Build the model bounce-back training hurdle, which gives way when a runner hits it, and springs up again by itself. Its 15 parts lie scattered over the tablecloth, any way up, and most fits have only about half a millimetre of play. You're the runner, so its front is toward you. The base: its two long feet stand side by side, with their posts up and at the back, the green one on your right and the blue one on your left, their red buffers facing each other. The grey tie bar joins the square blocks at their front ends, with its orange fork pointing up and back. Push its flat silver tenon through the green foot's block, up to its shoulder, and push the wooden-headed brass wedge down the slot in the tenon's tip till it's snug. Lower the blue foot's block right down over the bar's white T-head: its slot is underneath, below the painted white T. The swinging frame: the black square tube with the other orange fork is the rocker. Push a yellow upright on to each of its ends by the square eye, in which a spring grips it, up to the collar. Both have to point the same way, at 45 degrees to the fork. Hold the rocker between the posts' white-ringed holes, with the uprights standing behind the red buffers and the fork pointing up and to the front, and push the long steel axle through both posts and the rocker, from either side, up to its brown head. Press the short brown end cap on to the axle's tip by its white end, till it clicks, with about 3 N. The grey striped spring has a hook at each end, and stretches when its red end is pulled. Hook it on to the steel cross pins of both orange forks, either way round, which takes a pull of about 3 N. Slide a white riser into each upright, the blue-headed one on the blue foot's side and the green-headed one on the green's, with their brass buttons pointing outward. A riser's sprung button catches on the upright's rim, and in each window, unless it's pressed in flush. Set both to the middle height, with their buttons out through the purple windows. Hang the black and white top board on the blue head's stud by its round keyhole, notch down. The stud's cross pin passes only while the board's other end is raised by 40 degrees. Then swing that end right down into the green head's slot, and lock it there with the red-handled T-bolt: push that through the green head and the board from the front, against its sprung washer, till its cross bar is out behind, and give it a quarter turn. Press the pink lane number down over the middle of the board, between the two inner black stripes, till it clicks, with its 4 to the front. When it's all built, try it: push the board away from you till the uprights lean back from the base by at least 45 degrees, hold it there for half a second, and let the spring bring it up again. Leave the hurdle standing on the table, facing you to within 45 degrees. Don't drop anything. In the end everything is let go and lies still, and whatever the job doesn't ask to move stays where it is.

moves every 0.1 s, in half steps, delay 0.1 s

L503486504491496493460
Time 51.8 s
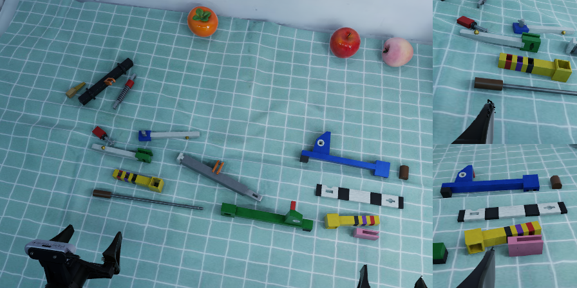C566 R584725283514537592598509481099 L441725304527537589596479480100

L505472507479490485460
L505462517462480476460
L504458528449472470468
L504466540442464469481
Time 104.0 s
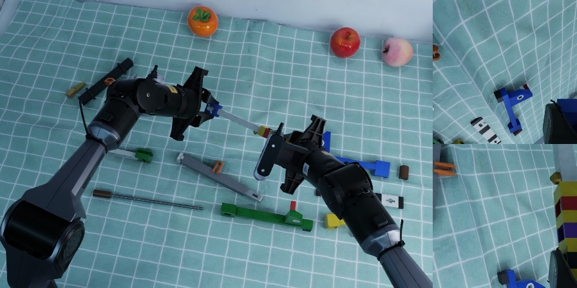C566 R532701343476573564537446576018 L497707365554576536532441574023

L504498499
hold
hold
hold
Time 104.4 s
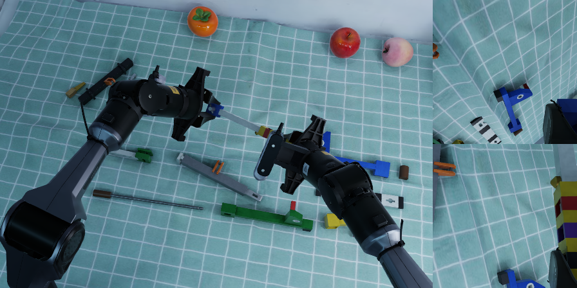C566 R532701343476573564537446576018 L498707364554576536533441574023

R500500500500500498517
R498500500500500498517
R498500498500500500513
L495498505
L495498507
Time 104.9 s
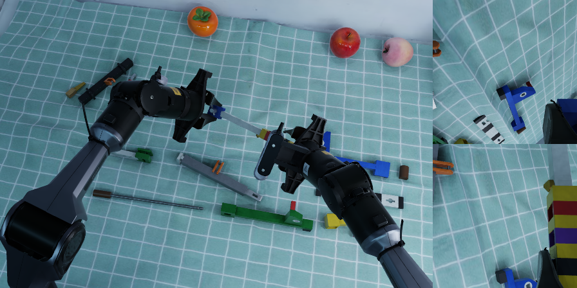C566 R532701343477573564537446575033 L499707364554576535534441573024

L495498507
R483506509 L495498505
R467508520 L497498505
R470508517 L497500505
R473508519 L499500504
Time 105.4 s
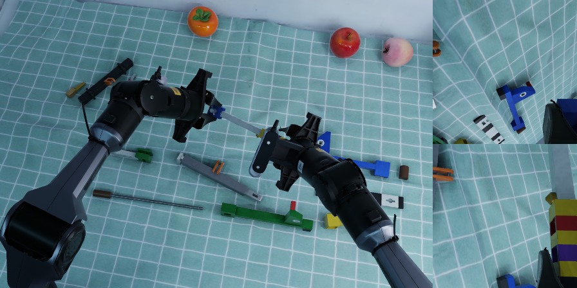C566 R529701345476573564538446576033 L499707364554576536534441573024

R475506518
R473506521
R480504513
R484504511
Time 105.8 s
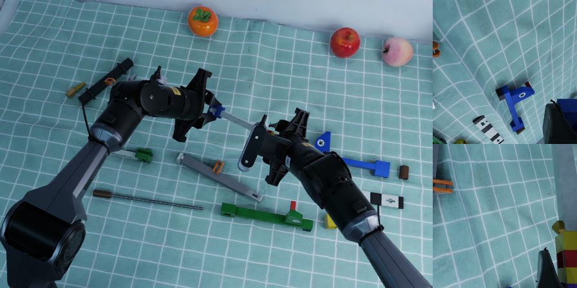C566 R525703348477574564538447576033 L499707364554576536534441573024

R485502510
R486502512
R486502512
R485502510
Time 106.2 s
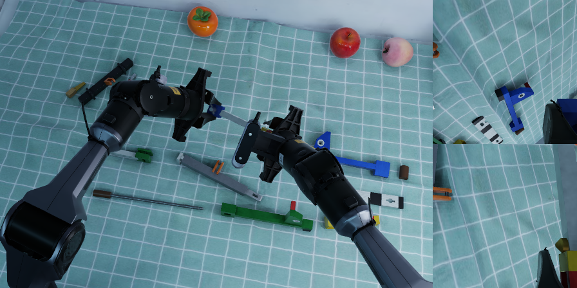C566 R523704349477573564538447576033 L498707364554576536534441573024

R485504510
R489502506
R494502503
hold
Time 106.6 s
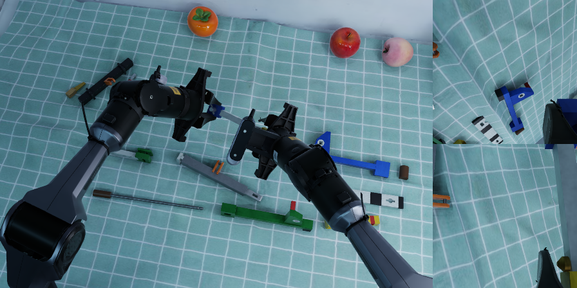C566 R521704351477573564538446575033 L498707364554576536534441573024

hold
hold
R502500498504498499500
R505502493506500499500
R505502493
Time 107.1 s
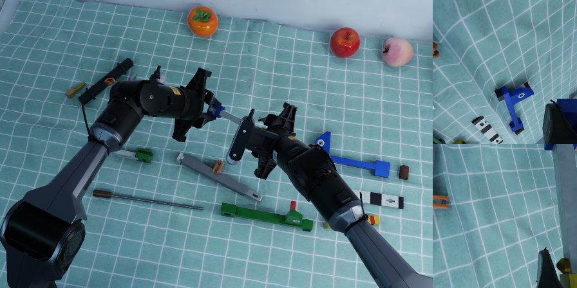C566 R521704351477573564538446575033 L498707364554576536534441573024

R503500493
R501496496
R501496496
R503496495
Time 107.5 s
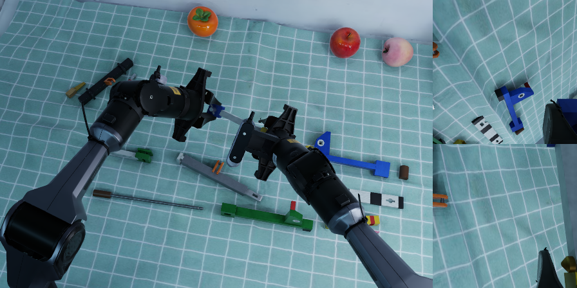C566 R521705351477572565538445574033 L498707364554576536534441573024

R501498496
R501498496
hold
hold
R500500500500500500467
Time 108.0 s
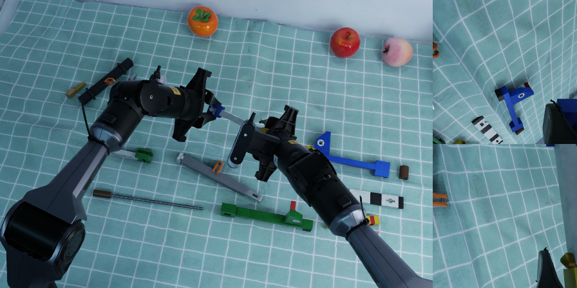C566 R521704350477572566538444574033 L498707364554576536534441573024

R500500500500500500467
R500500500500500500482
R500500500500500500483
R500500500500500500483
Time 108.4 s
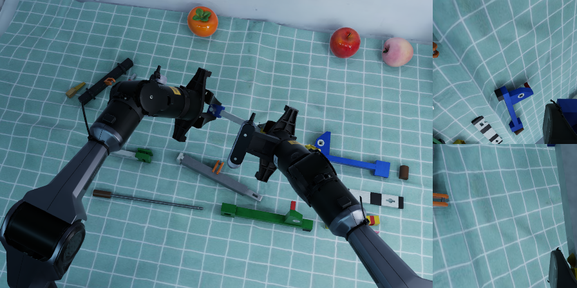C566 R521704350477572566538444574018 L498707364554576536533441573024

R500500500500500500483
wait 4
L504502497494502503490
L509504494488504502490
L513506492486504502490
L516506489484504503490
L518504487486502500490
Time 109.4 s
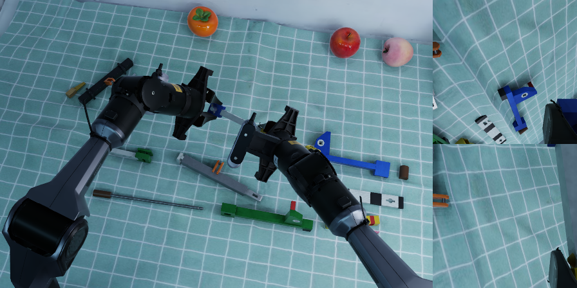C566 R521705350477572566539445574018 L499707364554578533536443574024

L520500485488500498490
L518500485489498498490
L523500482491498497490
L527498479491498497490
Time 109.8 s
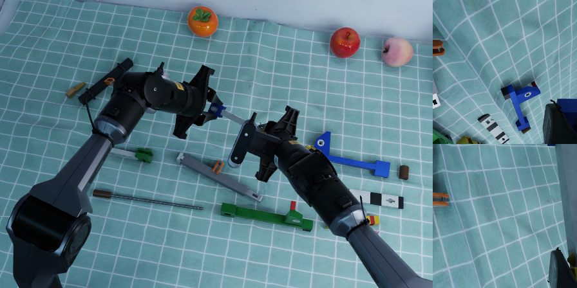C566 R522705350477572565539445574018 L499707364553579531537445575023

L527498479491500497490
R496498501 L531498477493500495490
R496498501 L534496474491500495490
R496498501 L534498474491500495490
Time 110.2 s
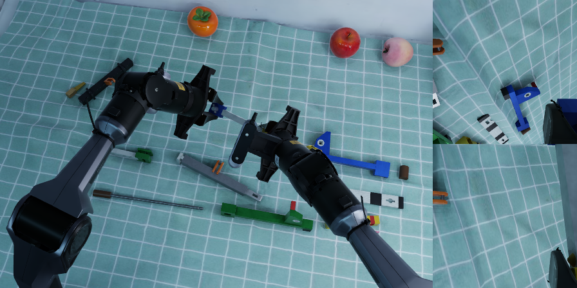C566 R522705350478572566539445574018 L499707364552579532537446575023

R496498501 L538496472491500495490
R496498499 L544496469491500495490
R494498499 L542496469491500495490
R492498499 L545494466491502495490
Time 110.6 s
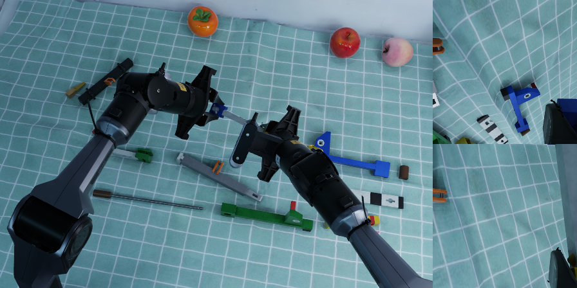C566 R523705350478572565538445574018 L500707364551580532536446576023

R492498501 L549492464493502495490
R490498502 L549492464493502493490
R490498500 L552492461493504493490
R488498500 L554490459491504493490
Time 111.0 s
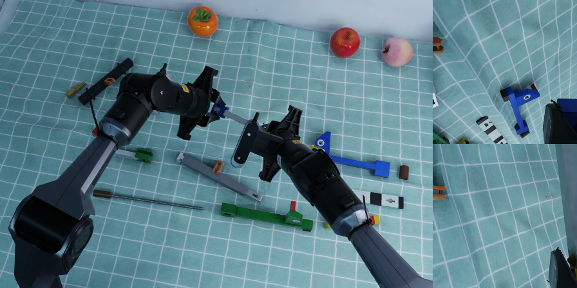C566 R523705350479573565538445574018 L500707364550580533536446576023

R486498500 L554490459491504493490
R484496501 L550490459491504493490
R484496501 L550492459490506491490
R484498501 L550490459490506491490
